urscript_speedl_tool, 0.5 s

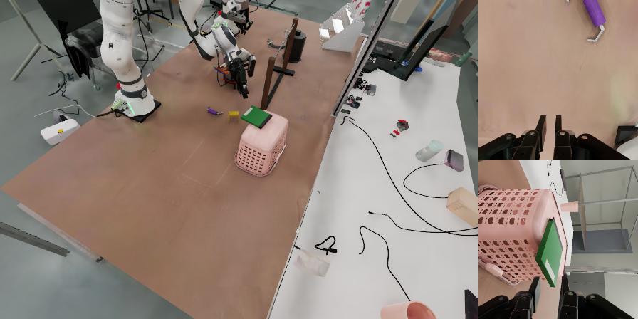R 68 661 856, 30 25 -92, 3 -97 -25, 30. L 69 698 1556, 12 96 24, -90 0 44, 14. Camera 871, 5 81 58, 100 -6 0

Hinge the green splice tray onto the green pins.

speedl(in_tool([0.000, -0.034, 0.035, -0.26, 0.17, -0.07]), a=5) # right
rq_move(167) # right
speedl(in_tool([0.000, 0.000, 0.000, 0.00, 0.00, 0.00]), a=5) # left
rq_move(215) # left
